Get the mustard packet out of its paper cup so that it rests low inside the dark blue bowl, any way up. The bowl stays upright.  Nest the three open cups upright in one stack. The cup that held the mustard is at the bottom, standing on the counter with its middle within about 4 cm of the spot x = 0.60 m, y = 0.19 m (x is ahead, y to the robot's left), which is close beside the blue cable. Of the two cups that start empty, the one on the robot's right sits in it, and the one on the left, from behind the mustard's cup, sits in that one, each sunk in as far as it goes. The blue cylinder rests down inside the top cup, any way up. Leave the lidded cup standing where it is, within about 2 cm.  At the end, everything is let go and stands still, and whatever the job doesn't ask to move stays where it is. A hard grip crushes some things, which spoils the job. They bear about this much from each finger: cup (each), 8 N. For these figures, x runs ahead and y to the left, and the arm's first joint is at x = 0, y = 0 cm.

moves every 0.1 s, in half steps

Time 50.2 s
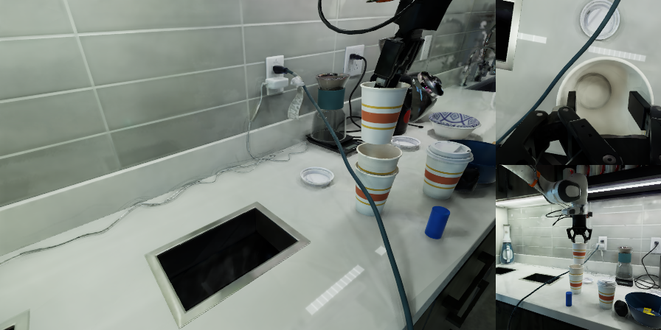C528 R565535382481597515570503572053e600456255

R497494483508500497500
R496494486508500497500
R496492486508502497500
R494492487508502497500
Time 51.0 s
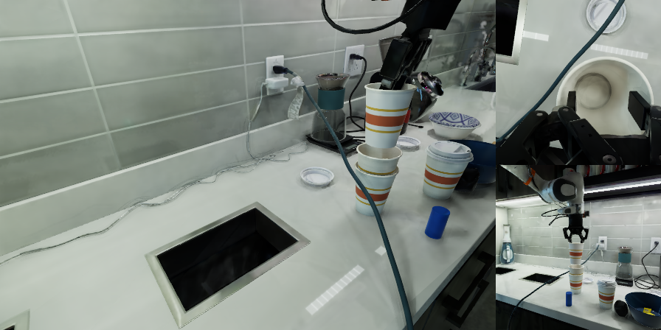C528 R565535377481597515570503571053e601454251

R495494510506500499500
R495494510508500497500
R496494509506500499500
R499496506
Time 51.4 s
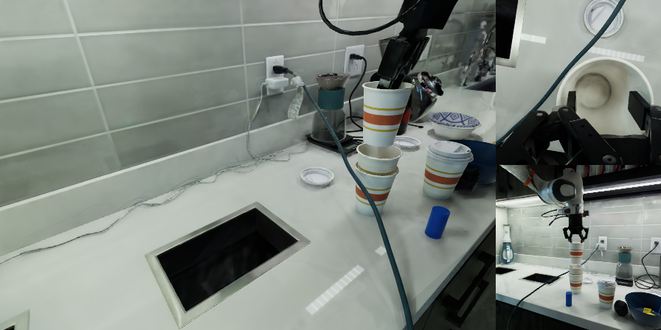C528 R564534379481597517570501572053e601454250

hold
R504500502
hold
hold
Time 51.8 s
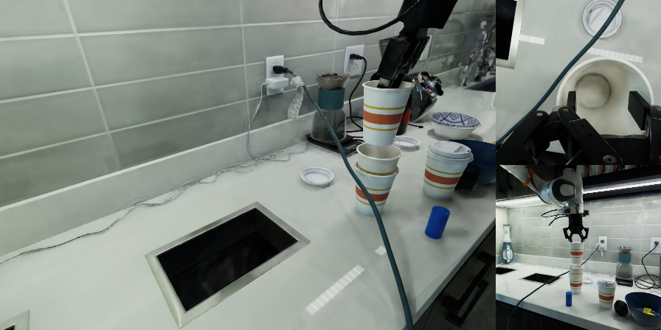C528 R564534379481597518570500572053e601454250

hold
hold
hold
R501518497
R504538495
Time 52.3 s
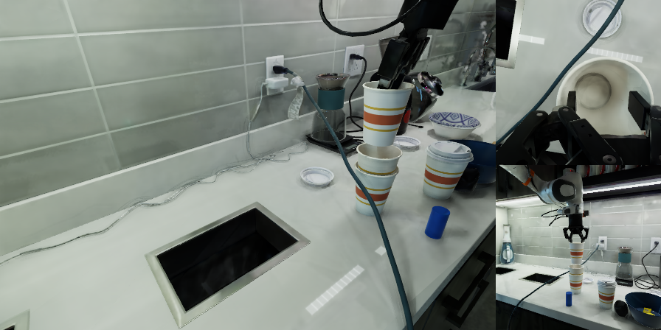C528 R564535379481597518570500571053e601454250

R504562495
R502576496
R499584498
R497588502
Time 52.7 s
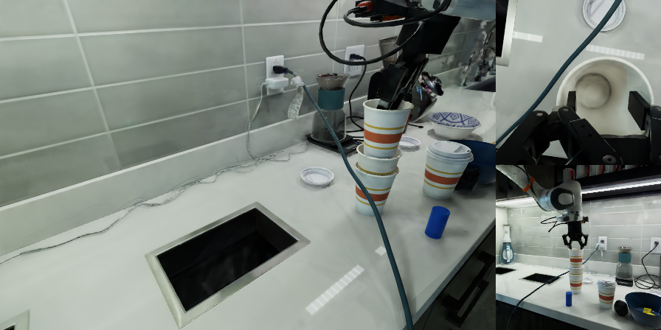C528 R565545377482597518571500571053e601454251

R496580505
R497568507
R496552509
R496542509
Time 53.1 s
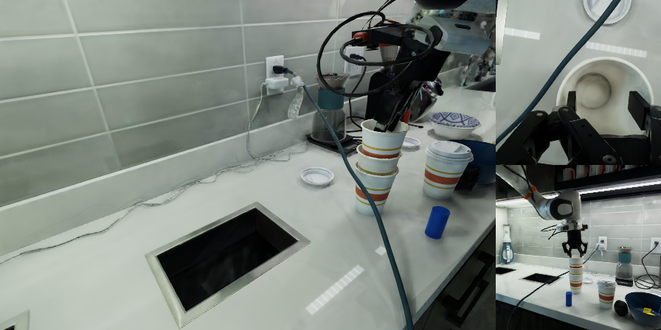C528 R565555377483597518571499570053e601455253

R495536510
R494536509
R494526509
R492518510500496504500
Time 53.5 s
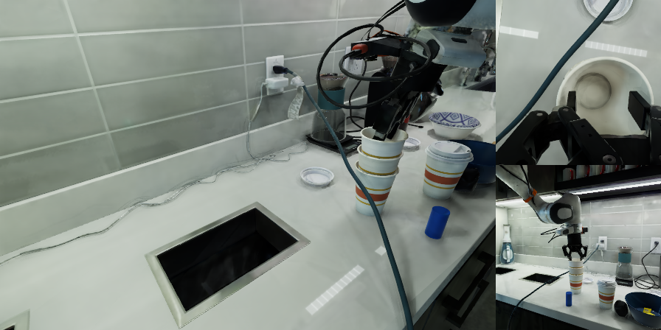C528 R566558377484597519571499570053e600456255

R492510510500496504500
R493510507500496504500
R493510507500496504494
R493510507500496504494
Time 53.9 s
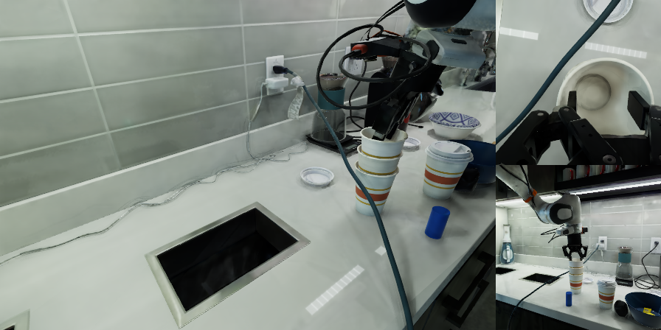C528 R565559377483597519571499571049e600456255

R494510506500496504495
R497506507
R499502506
R500500500
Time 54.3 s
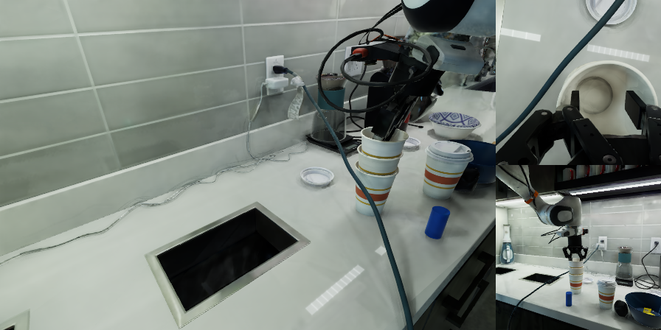C528 R565560378481596519570500572047e600456256

R500500500
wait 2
R500474500
R501448502499502498500
R502414499
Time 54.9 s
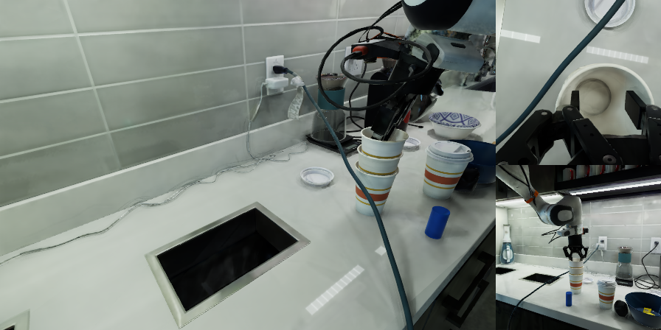C528 R565558379481596520569499572047e600456255

R505388492
R529406468
R552434444495504496500
R573464424494504494500
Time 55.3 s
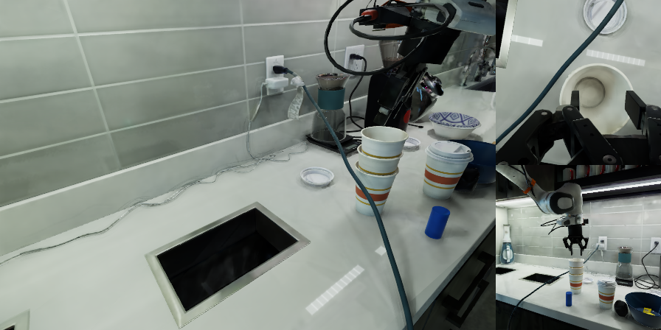C528 R567546377479596520570500572047e602454250

R562486430494502494500
R565504424494500494500
R565516419494500494500
R571524410496500493500
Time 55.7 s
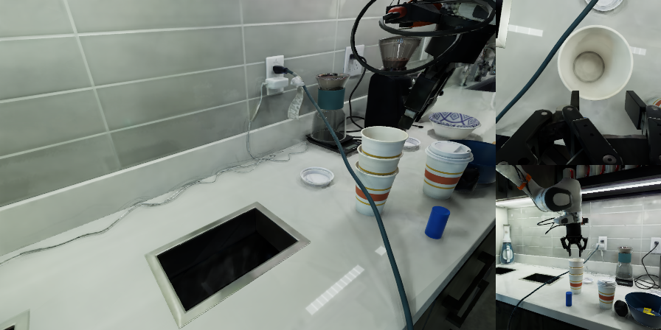C528 R575547369480596518570501571047e604452243

R559518425
R557528429
R555538433
R558552431
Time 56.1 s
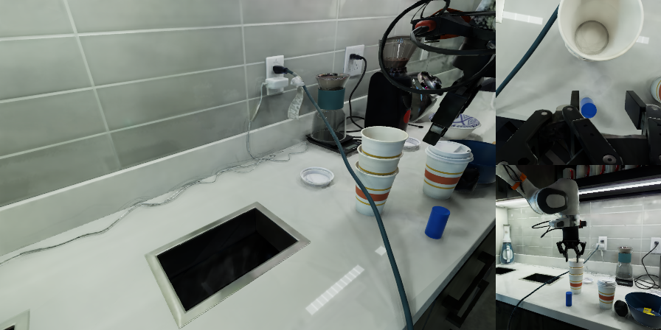C528 R582553361482597517570501571047e606451238

R548542441
R542548446
R537554451499500498500
R536564452
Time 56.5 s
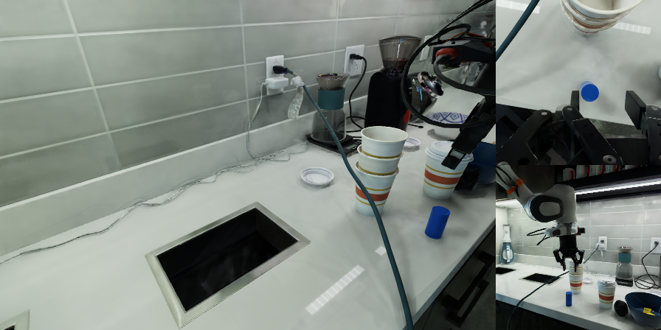C528 R588562355483597517570500571047e607451235

R526570462
R514568477
R504562488
R500546496
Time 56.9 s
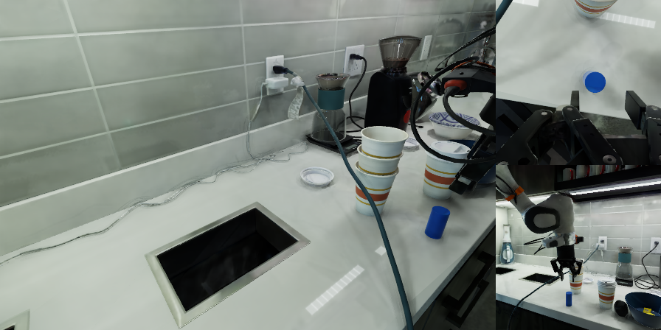C528 R591572351483597517570500571047e607451237

R496540500
R493532504
R490528504
R490524504
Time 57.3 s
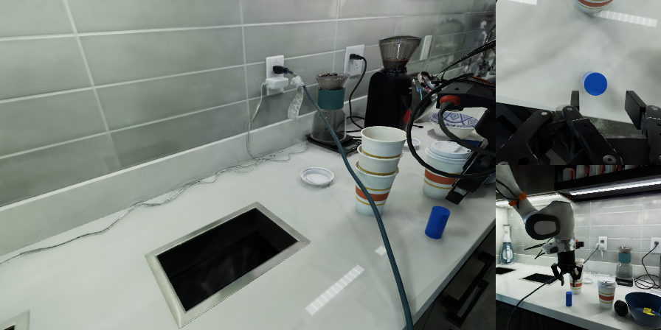C528 R591577352483597517570500571047e606452241

R489522502
R489520502
R488520503
R489518502
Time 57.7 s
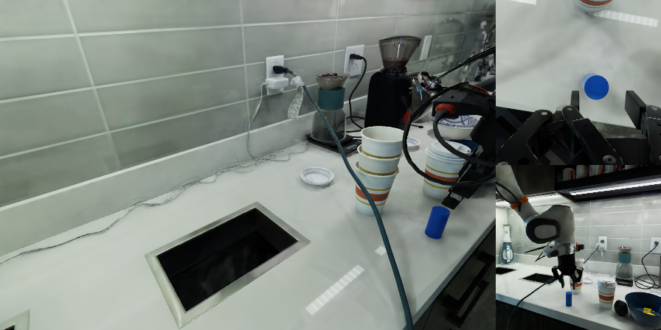C528 R591580352483597517570500571047e606452243

R489512502
R491508501
R491502501
R491500501
